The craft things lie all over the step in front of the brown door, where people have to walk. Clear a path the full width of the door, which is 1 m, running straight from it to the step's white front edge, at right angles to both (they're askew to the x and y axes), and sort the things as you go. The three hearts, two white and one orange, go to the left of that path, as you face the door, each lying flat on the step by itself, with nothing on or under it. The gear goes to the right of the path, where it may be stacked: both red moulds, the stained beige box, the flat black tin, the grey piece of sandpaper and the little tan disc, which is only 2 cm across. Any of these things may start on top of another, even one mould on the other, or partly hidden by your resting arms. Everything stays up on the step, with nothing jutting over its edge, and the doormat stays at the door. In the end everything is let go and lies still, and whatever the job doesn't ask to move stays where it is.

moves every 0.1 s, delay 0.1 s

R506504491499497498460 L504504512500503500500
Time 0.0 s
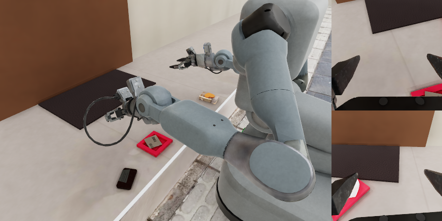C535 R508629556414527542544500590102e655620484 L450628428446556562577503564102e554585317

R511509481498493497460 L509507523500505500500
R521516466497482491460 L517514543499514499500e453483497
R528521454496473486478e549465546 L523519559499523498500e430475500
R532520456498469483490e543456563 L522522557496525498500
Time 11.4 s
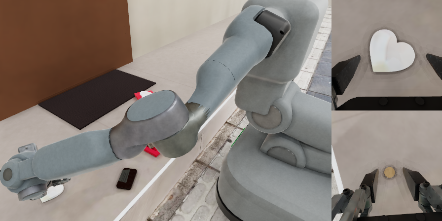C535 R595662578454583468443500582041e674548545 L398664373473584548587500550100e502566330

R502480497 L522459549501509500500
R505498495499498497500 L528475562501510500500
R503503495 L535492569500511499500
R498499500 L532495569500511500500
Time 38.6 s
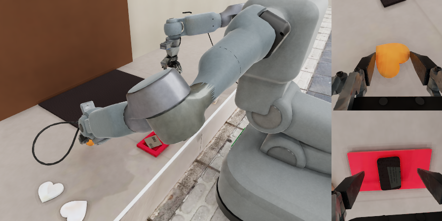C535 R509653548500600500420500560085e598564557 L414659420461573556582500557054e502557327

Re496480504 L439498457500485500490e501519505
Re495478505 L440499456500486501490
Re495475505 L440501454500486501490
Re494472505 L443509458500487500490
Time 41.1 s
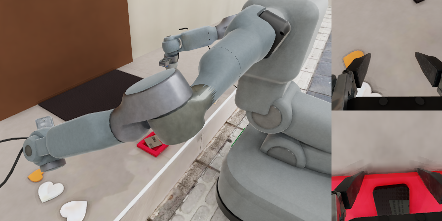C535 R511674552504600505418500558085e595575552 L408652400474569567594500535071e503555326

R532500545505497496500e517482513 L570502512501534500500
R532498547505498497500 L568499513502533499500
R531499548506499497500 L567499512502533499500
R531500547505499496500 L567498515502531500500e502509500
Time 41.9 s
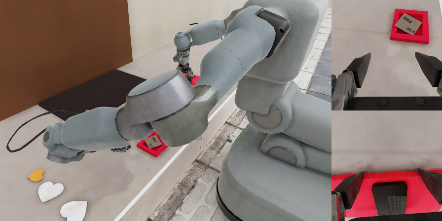C535 R535674589512597519415500552085e608567559 L464651412538566564586501449071e504555325

R530499548504501498500 L535498508501510499500
R530499548504501497500e507491504 L518499502500505500500
R530498548504501497500e505491503 L506499500
R532498549504502498500 L501500499
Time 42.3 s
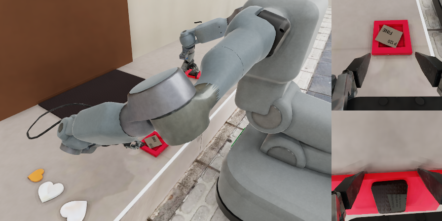C535 R546674607515596524415500552085e611564560 L473651414544566561581501441071e504554325

R533498549503503498500
R533499548503503498500
R532499548503503498500
R533499546502504499500
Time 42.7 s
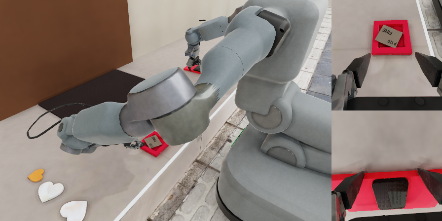C535 R558674626518595527416500554085e611564560 L473651414544566561581501441071e504554325

R533499545502504499500
R527499536501503499500
R520499528501503499500
R512499516
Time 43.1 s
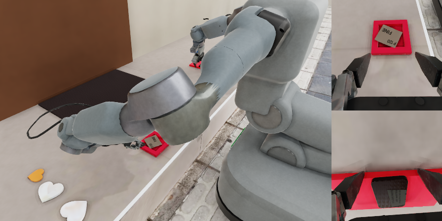C535 R568674641520594528418500557085e609564560 L473651414544566561581501441071e504554325

R507499508
R498483496
R492466488
R487456489
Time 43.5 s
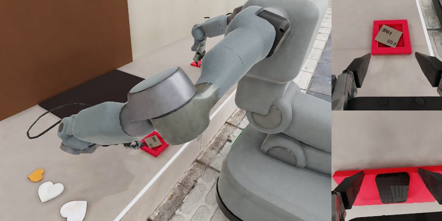C535 R570667641522593528420501559085e611562560 L473651414544566561581501441071e504554325

R486456490
R492473495
R495491499
R498500499
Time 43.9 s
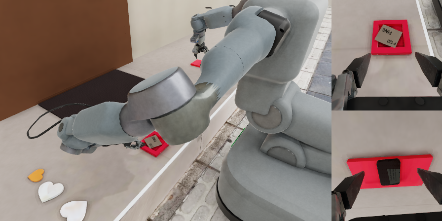C535 R567656639520594529419500558085e616556562 L473651414544566561581501441071e504555325

R499500499
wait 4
L502512504
L505524508500499500500
L510539511
L510548510500499499500
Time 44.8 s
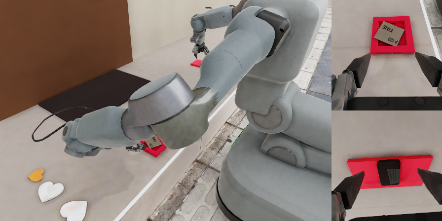C535 R567656639520594528419500558085e616556562 L475660416543566561581501441071e504560327

L508540509
L504527507
L505512511501495500500
L510503518501492499500
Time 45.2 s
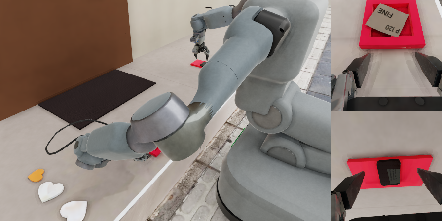C535 R567656639520594528419500558085e616556562 L477672421541565563583501444071e504568329

L518500523500491499500
L521499530501489499500
L526498539501488498500
L527499545501487498500
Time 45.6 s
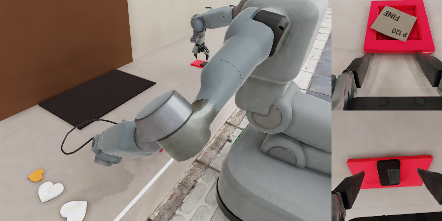C535 R567656639520594528419500558085e616556562 L483673432530565569592501460071e506567327

L526497550502488499500e509515499
L525498552502490499500e510524503
L520496554503492499500
L517496554503493499500
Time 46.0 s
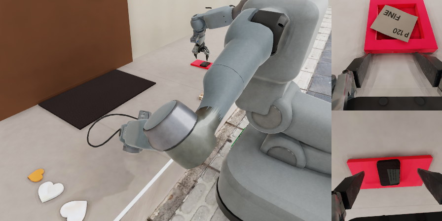C535 R567656639520594528419500558085e616556562 L491673453519564574597500475071e509574329

L514496555503494499500
L514496554502496499500
L511496554
L510496555502499500500
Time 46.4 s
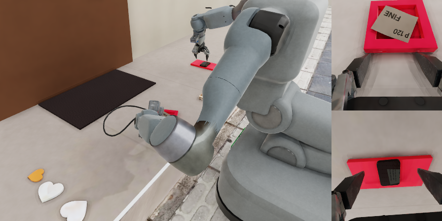C535 R567656639520594528419500558085e616556562 L496673474514563576598500482071e510588337

L509497555503501500500
L510499553
L509499552501503500500e500530543
L510498553502505500500e498526546
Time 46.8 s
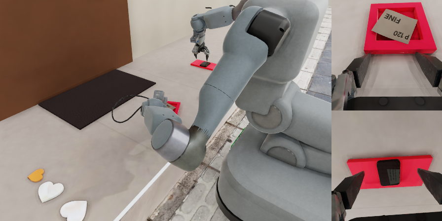C535 R567656639520594528419500558085e616556562 L500672496516561578598501479071e509600353

L510498552502507499500
L511500551501509499500
L513501551500511500500
L515500551501512500500
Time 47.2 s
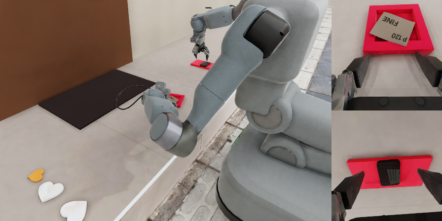C535 R567656639520594528419500558085e616556562 L506672517527559576594500466071e506607373

L517499549501514499500
L518501545500515500500
L513501536500512500500
L511502526500510500500
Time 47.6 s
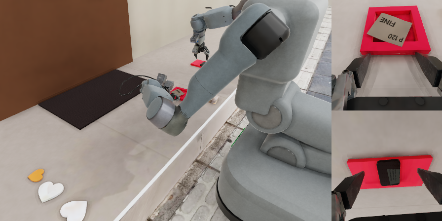C535 R567656639520594528419500558085e616556562 L515671535543557570585500447071e503607394

L504503514500506500500
L502500507
L495483496
L492466489
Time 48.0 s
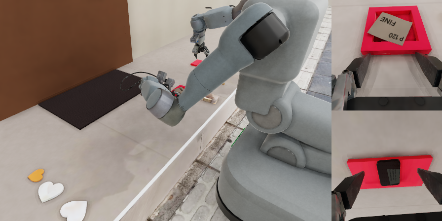C535 R567656639520594528419500558085e616556562 L516670537547558567582500443071e501605400

L490454491
L494452495
L499469499
L499487501
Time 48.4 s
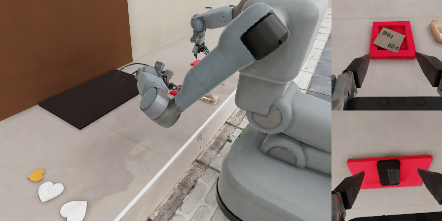C535 R567656639520594528419500558085e616556562 L513655534546557567582501443071e497602395

hold
hold
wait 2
R494499488499500501487 L492499491
R489499477499500501487 L486499482
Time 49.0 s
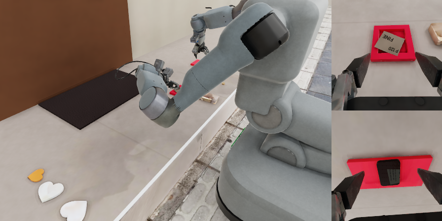C535 R566656637520594528419500558082e617556562 L513654533547557567582500442071e496601392

R479498457497499502491 L472500465
R471496442496498503500 L466499453
R465496434495496504500 L458500446
R465496432494496505500 L460499446
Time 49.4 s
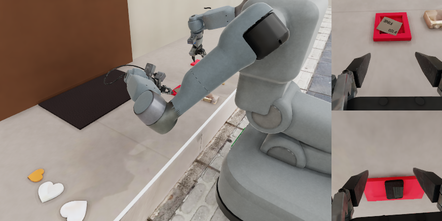C535 R556656615517596523418500557073e621555563 L499654515547557567582500443071e494597380

R467496433494497505500 L460499447
R468497433493497504500 L461499448
R468497432493497504500e493495501 L467500458
R467497432493496505500e490495501 L474501467e503496483
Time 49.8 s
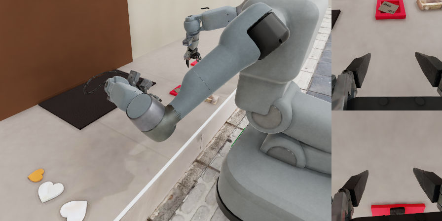C535 R543654587510599513417501555073e620555563 L484653494547557567582500443071e493591367

R468496434494496504500 L488501484e503501493
R468497434494497504500 L495502495
R467497432494497504500
R468497433495497504500
